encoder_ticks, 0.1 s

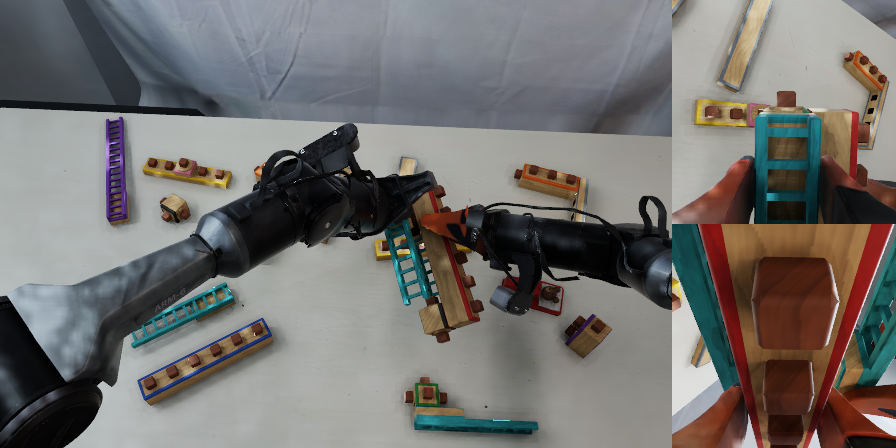R joints -3 104 -53 86 61 113, 376 -131 179, 38 83 -41, -28 52 81, 31. L joints -35 111 -89 1 32 -61, 387 -61 205, 51 -43 -74, 12 -82 56, 31. Camera -7 -9 758, 55 3 -83, 5 -100 0
2013,3229,1447,3030,2742,3338,31,1645,3311,1030,2062,2416,1356,31

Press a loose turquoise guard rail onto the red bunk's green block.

2013,3229,1447,3030,2742,3338,0,1651,3316,1035,2045,2404,1362,0
